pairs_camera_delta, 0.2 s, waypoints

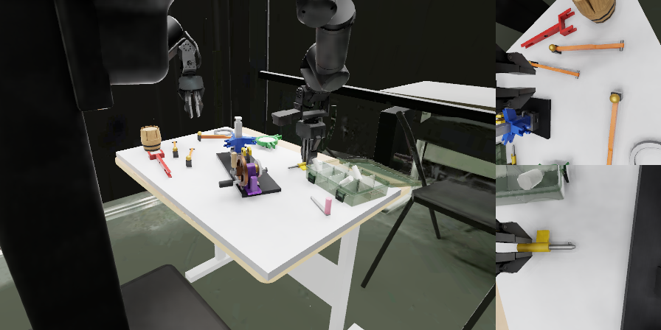R 192 -19 999, 1 92 39, -42 -35 84, 12. L -184 -181 1089, 15 99 -2, 95 -14 29, 19. Camera 402, 0 -92 -40

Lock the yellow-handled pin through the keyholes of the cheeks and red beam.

R: rotation rx=-0.1 ry=+0.2 rz=+0.5 grip=-12 | L: position x=+30 y=-21 z=-15 rotation rx=-4.1 ry=-15.1 rz=-2.0 grip=+2
